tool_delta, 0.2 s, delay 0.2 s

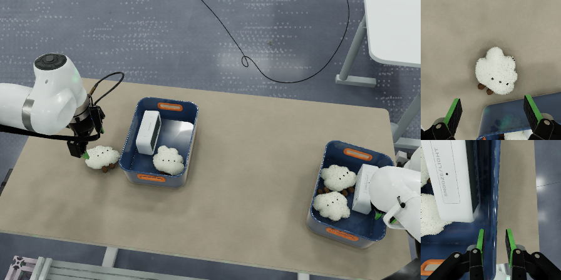R 474 982 408, 0 100 0, 94 0 -35, 34. L -344 952 620, 0 100 0, 31 0 95, 89. Camera 1064, 0 83 56, 100 0 0

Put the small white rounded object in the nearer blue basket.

R501500455500500500539 L500500500500500500500
